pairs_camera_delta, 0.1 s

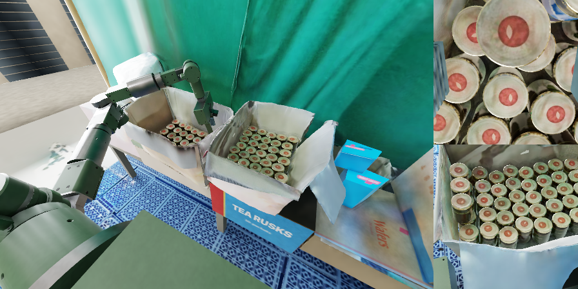R 358 -69 213, -59 6 81, 69 -49 54, 86. L -25 -86 730, 25 69 68, -13 72 -68, 57. Base. Head 29 40. Camera 583, -3 -76 -65

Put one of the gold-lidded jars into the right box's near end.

R: grip=-1 | L: position x=+6 y=+28 z=+23 rotation rx=-0.6 ry=-0.4 rz=+0.6 grip=-1 | base forward=+0 left=+0 turn_left=+0.0
